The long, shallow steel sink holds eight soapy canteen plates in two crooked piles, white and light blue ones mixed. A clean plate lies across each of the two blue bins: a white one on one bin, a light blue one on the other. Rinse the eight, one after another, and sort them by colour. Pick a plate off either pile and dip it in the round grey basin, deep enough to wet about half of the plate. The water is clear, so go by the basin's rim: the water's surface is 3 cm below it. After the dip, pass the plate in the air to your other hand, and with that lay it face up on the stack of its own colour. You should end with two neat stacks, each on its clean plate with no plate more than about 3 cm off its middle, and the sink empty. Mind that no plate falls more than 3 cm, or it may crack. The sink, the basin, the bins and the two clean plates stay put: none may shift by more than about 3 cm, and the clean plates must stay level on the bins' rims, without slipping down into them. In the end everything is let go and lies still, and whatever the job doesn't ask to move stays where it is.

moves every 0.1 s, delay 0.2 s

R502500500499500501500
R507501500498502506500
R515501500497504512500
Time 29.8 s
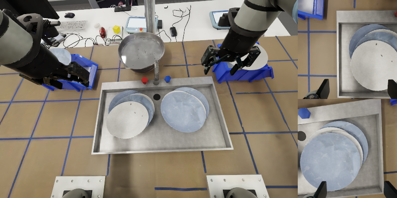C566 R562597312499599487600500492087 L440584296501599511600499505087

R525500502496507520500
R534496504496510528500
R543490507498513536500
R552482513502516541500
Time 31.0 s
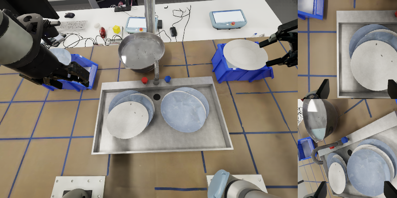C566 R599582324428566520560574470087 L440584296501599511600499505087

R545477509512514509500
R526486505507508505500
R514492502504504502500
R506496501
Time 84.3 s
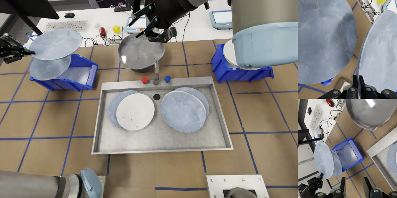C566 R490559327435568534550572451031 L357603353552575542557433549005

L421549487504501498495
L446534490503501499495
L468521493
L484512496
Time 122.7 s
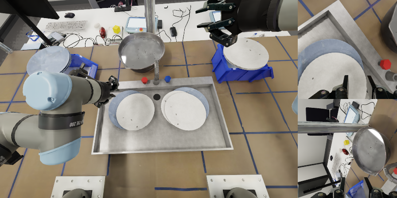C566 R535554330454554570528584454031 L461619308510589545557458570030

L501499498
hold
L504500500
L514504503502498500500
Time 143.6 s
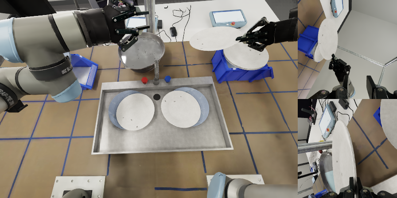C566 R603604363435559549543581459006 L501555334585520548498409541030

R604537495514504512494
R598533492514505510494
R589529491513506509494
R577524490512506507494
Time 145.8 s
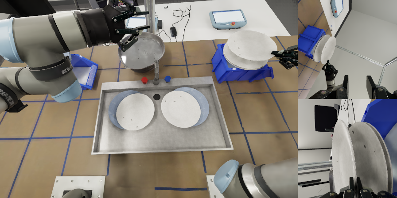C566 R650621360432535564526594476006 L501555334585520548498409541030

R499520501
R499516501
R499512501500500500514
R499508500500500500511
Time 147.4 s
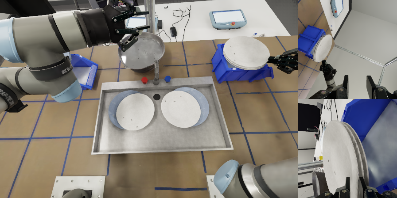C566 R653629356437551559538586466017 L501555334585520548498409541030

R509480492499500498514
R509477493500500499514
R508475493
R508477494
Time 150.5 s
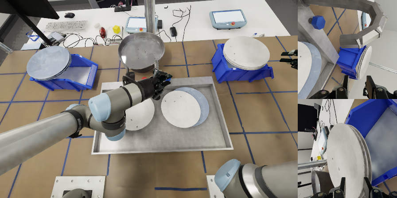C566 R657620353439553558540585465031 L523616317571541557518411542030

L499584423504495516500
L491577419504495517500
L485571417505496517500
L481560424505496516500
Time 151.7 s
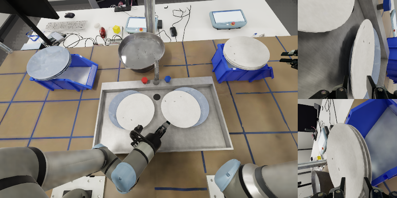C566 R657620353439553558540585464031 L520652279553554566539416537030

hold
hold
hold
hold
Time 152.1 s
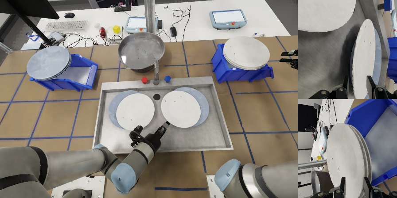C566 R657620353439553558540585464031 L519653279553554566539416538030

hold
L504503504
L507506508
L510509511
L512512513
L514513514
L514514515500500501500
L514514514
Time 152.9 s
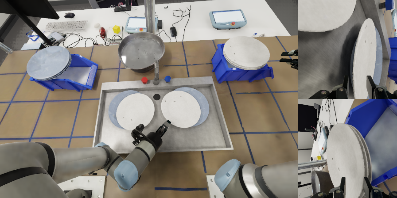C566 R657620353439553558540585464031 L522655282553554566539416537030

L513513514
L510510510
L508508508
L506506507
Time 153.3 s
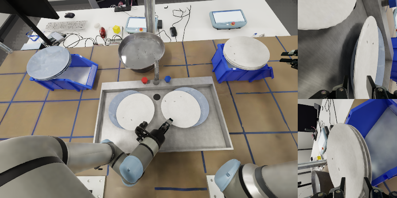C566 R657620353439553558540585464031 L525658285553554566539416538030

L505505506501500500469
L505504505501500500469
L504503504501500500469
L503501502
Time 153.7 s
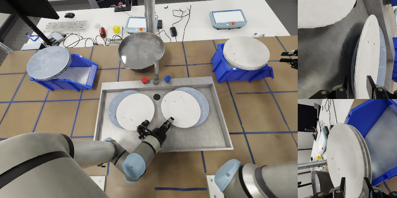C566 R657620353439553558540585464031 L526660286553554566540416537030

L502500501500500500476
L501500501500500500492
L500500500500500501492
L500501500500500501492
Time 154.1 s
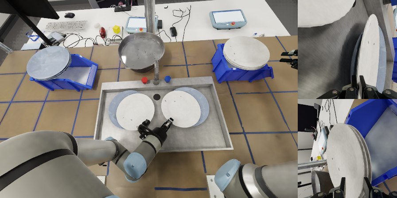C566 R658620353439553558540585464031 L527660287553554566540416537007

L500494500502500499493
L500488500503500497492
L500482500505500495492
L500477500506500494493
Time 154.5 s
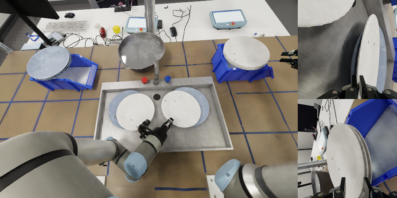C566 R658620353439553558540585464031 L527660287553553566540416536007

L500474500507501493493
L500474500507501493493
L500479500506501495493
L500485500504500497494
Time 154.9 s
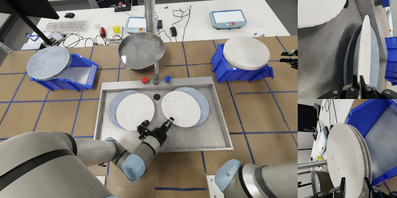C566 R658620353439553558540585464031 L527655287555548568536412532006

L499490500503500498494
L499494500
L499496500
L500497500
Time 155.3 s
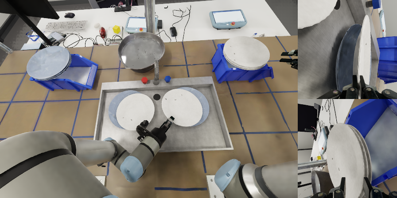C566 R658620353439553558540585464031 L527652287556544570534411529005

L500498500
hold
hold
hold
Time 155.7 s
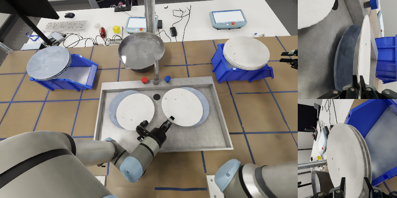C566 R658620353439553558540585464031 L527651287557543570533410529005

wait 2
L501498504
L504489514500501499494
L509474529500502497494
L513453548501503495494
L514430565501505494494
L511406578502506493494
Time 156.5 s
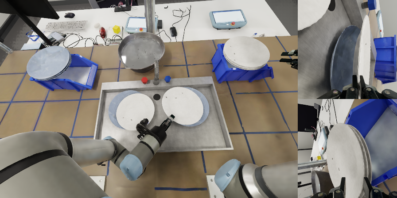C566 R658620353439553558540585464031 L528648291558543570532410528005

L507420564502505494494
L501401568502505493494
L493382568503506493494
L492402554503505494494
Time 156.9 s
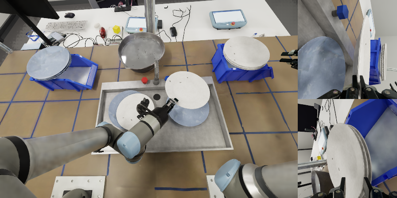C566 R658620353439553558540585464031 L531629308563538567529408526005

L484380554504506493494
L475363548505506493494
L478387536504505494494
L470372530504506494494
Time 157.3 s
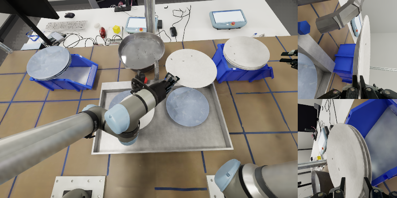C566 R658620353439553558540585464031 L528602322568533565524406522005

L465365520505506494494
L471392513504505496494
L468386505505505496494
L468392497504504496494
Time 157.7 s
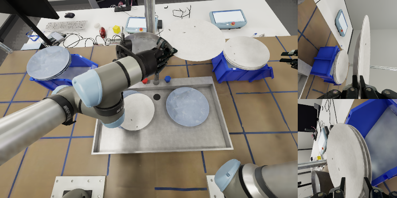C566 R658620353439553558540585464031 L521572330573527563520404518005

L470399493504504497494
L475418491503503497494
L483443492503502498494
L489466494
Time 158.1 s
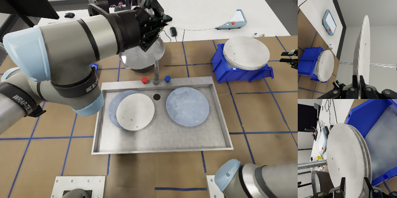C566 R658620353439553558540585464031 L514548329575523561518403514005

L494482497
L497491498
L499495499
L500497500
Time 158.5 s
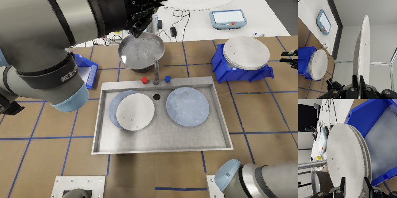C566 R658620353439553558540585464031 L512540328576521561517402512005

L500498500
hold
hold
hold
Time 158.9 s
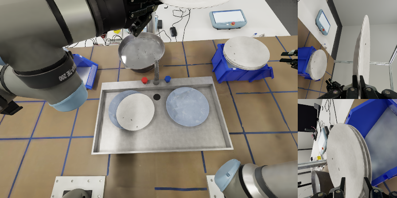C566 R658620353439553558540585464031 L511539328576521561517402512005

hold
L497509511498499502494
L489532539494497507494
L475569577487493514494
L456614613480490521494
L461602598482491519494
L469580573487494514494
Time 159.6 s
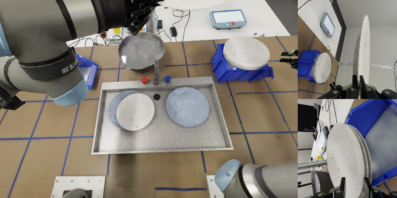C566 R658620353439553558540585464031 L508548339572530562523405519005

L457606580483494518494
L466583559487496514494
L446625576479496521494
L456601558483497517494
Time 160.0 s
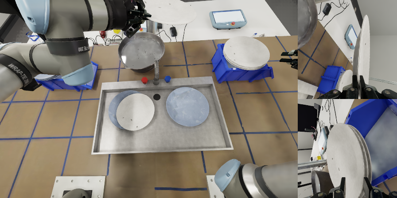C566 R658620353439553558540585464031 L499572360563548561535412533005

L441634563477498521494
L454604545482499516494
L443624543479501518494
L457594529484501514494
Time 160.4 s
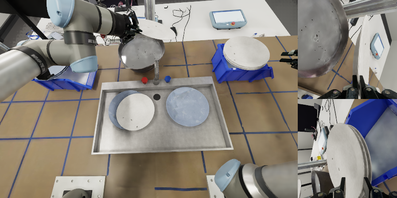C566 R658620353439553558540585464031 L487599375552567553547425547005

L453600525482502514494
L460585518485502511494
L471563512489502508494
L481542507492501505494
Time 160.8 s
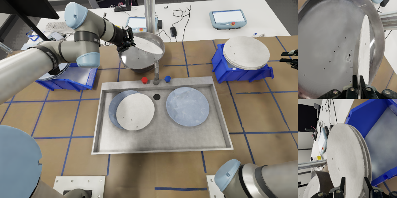C566 R658620353439553558540585464031 L475623383544579542556439557005

L490524503496501503494
L495513502
L497507501
L498504500
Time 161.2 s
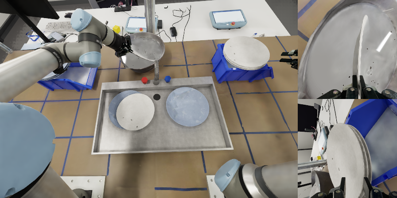C566 R658620353439553558540585464031 L471632384541583537559445559005

L499503500
hold
hold
hold
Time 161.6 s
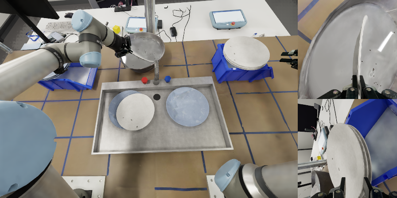C566 R658620353439553558540585464031 L471633384541584536559446559005

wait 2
L502496499501500499494
L505487495503499496494
L511474489506498492494
L517457480510496488494
L523441469513496483494
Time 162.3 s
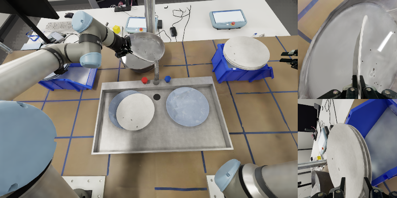C566 R658620353439553558540585464031 L471632384542583537558444559005

L528427457516496479494
L532417443518497476494
L534410428519499474494
L535408415520501473494
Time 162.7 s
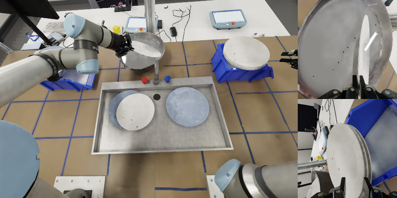C566 R658620353439553558540585464031 L477618376552571548547430554005

L527429430515502479494
L526433422515503479494
L525438417514505480494
L526440410514506481494
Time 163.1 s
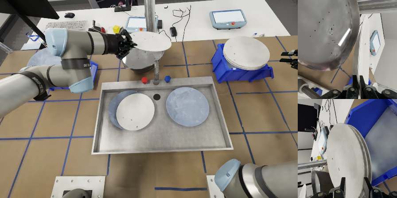C566 R658620353439553558540585464031 L485598359564551557531415542005

L524445409513507482494
L521454417511506485494
L516466434508505489494
L510478456506504493494
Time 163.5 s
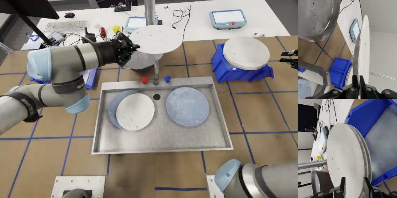C566 R658620353439553558540585464031 L491585338574534558519407531005

L506487473503502496494
L503493486502501498494
L501497493
L501498497
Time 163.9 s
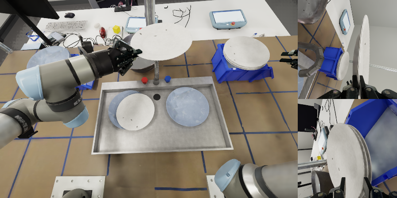C566 R657620353439553558540585464031 L493580328577527557514405526005

L500499498
hold
R484493503500497501500
R442475511500491503500
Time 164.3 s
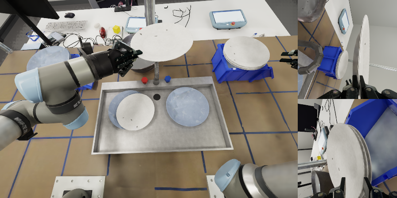C566 R657620353439553558540585464031 L493579327577527558514404526005

R380450516501482506500
R387452515501484505500
R335431509501477508500
R370445503500482507500
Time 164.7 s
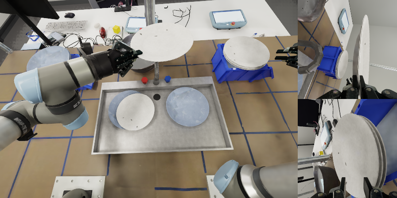C566 R641614356432551553540586468031 L493579327577527558514404526005

R402459500500486505500
R364443486500481507500
R393455487500485506500
R343434468499478508500
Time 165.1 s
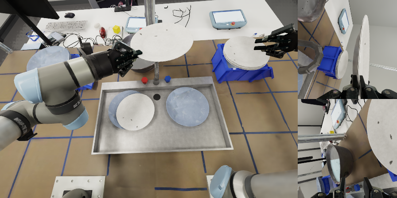C566 R611601356423547542539588474031 L493579327577527558514404526005

R375447471499482507500
R406460476499486505500
R386451460499483506500
R376446448499482507500
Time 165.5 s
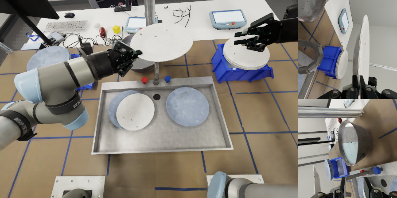C566 R579588350414543529538590479031 L493579327577527558514404526005

R395454454499485506500
R410460456499487505500
R442474470499491503500
R465485481499494502500
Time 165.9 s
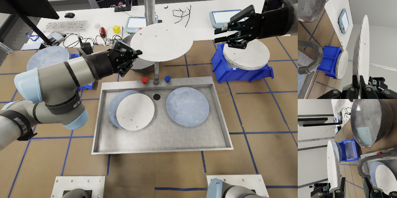C566 R554577340409538517536592483031 L493579327577527558514404526005

R481492489500497501500
R491495495
R496497498
R498498499
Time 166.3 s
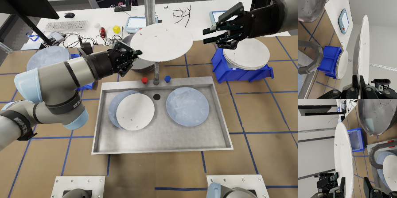C566 R546574336408537513535592484031 L493579327577527558514404526005

hold
hold
hold
hold
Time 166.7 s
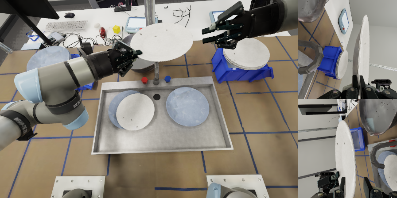C566 R545573335408537513535592485031 L493579327577527558514404526005

hold
R495503501
R490506502
R485508503
R481510504
R479511505
R478511505499500499500
R479512505
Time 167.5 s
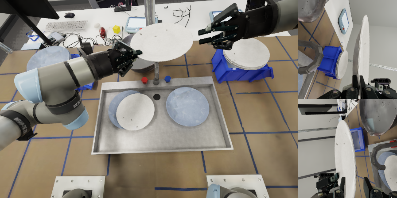C566 R541575336408537513535592485031 L493579327577527558514404526005

R483510504
R486508504
R489507503
R491506502499500500469
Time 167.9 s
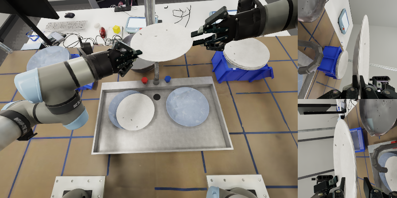C566 R537577337408538513536592484031 L493579327577527558514404526005

R493505502499500500469
R495504501499500500469
R497503501
R498502501500500500481
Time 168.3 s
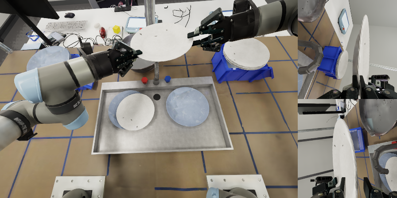C566 R534578338408538513536592484019 L493579327577527558514404526005

R499502501500500500495
R499502501500500501495
R499502500500500501495
R499500500 L501498500500500500525
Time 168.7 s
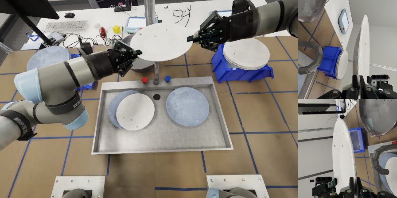C566 R534578338408538513536592484006 L493579327577527558514404526005

R499498500 L501496500500501500525
R500497500 L501496500500501500525
R500498500 L501496500500501500525
R503494502 L498492498500500500521
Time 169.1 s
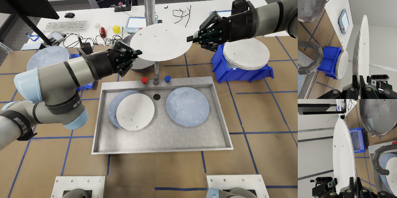C566 R534578338408537513535592484006 L493579327577527557514404526009

R505491504 L495488497500500500505
R508488505 L493484495
R510486507 L491480494
R511485507 L491479494
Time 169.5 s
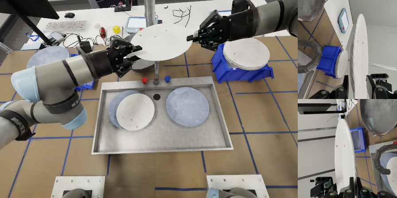C566 R534577338408537513535592484006 L493577327578527557514404526030

R511485508 L490478493
R509488506 L492483495
R507492504 L495488497
R505495503 L497493498
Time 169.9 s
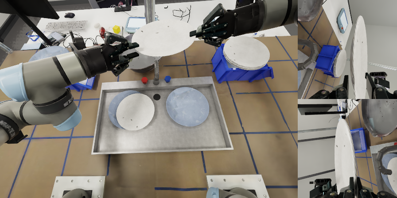C566 R536573340408537513535592484006 L491572325578527557514404526030

R503497502 L498496499
R502498501 L499498500
R502499501
hold
